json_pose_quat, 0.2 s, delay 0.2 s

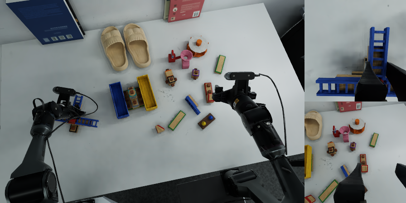R 331 -309 216, 67 -12 -74, -17 -99 1, 67. L 404 293 54, 25 -10 -96, -35 -94 0, 31. Camera 118 13 930, 29 -6 -96, -19 -98 0
{"right": {"position": [0.331, -0.309, 0.216], "rotation": [0.034, 0.929, -0.079, 0.361], "gripper": 0.067}, "left": {"position": [0.404, 0.293, 0.054], "rotation": [0.026, 0.975, -0.177, 0.134], "gripper": 0.031}}

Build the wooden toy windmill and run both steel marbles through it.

{"right": {"gripper": 0.068}, "left": {"position": [0.403, 0.292, 0.048], "rotation": [0.026, 0.975, -0.179, 0.131], "gripper": 0.018}}
